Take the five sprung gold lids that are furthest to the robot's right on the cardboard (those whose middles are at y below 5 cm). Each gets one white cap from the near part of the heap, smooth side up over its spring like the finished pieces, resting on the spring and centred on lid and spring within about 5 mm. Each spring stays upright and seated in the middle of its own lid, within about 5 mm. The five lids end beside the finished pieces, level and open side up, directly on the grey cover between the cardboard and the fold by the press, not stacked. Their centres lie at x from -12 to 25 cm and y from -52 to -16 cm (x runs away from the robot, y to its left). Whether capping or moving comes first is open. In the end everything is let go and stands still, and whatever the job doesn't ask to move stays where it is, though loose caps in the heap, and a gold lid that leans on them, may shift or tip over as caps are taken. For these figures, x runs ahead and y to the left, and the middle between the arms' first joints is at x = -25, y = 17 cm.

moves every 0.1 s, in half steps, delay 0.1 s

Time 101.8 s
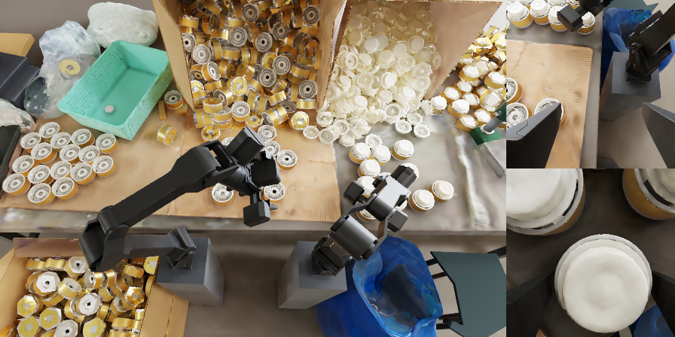C561 R597731341514597518577501437077 L515675329565576503506498400068

R494416495
R482408482
R469414469
R463432466
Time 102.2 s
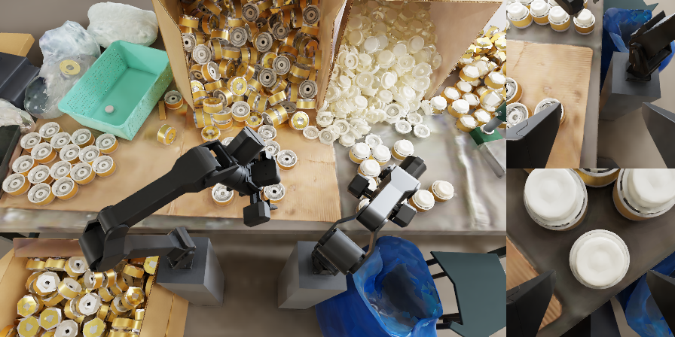C561 R595716339514597518577501437077 L515675329565576503506498400068

R465448466
R476470477
R487484489
R496494496
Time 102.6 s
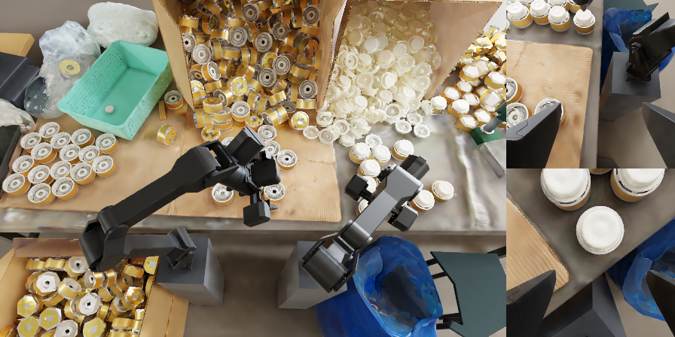C561 R589707334514597518577501437077 L515675329565576503506498400068

hold
hold
hold
hold
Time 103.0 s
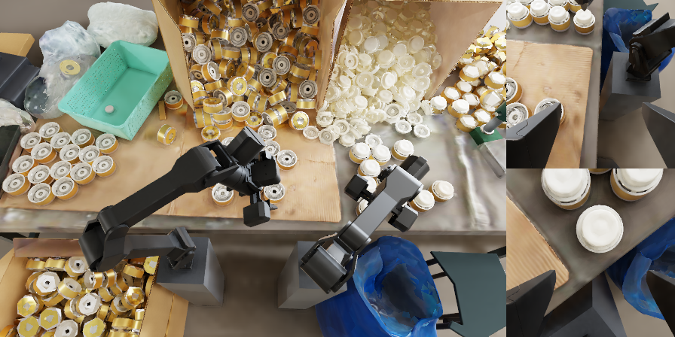C561 R589706333514597518577501436077 L515675329565576503506498400068

hold
hold
hold
hold
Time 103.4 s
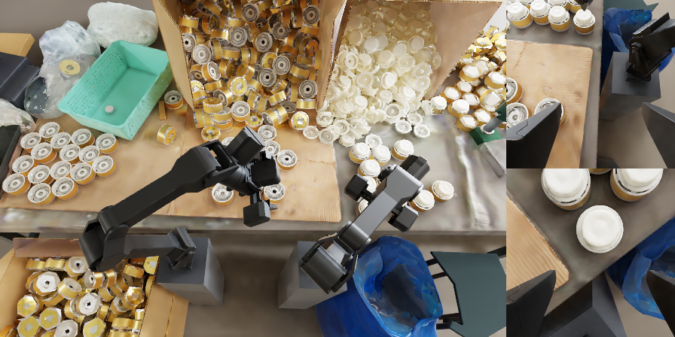C561 R589706333514597518577501436077 L515675329565576503506498400068

hold
hold
hold
hold
